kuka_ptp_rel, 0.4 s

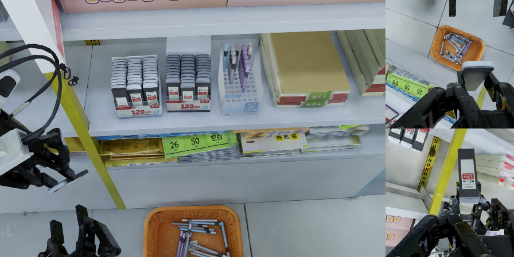R joints 3 -62 64 -129 -19 149 52, 171 223 173, 94 31 -17, -35 87 -34, 46. L joints -11 -46 10 -122 -18 73 -30, 250 252 160, -11 -40 -91, -36 87 -34, 32. Camera -3 33 718, 52 -3 -85, -6 -100 0

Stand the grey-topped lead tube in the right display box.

R: PTP_REL {A1 -0.26, A2 0.14, A3 0.16, A4 0.42, A5 -0.02, A6 0.55, A7 0.04}
R: GRIP(45.8)
L: GRIP(0.0)
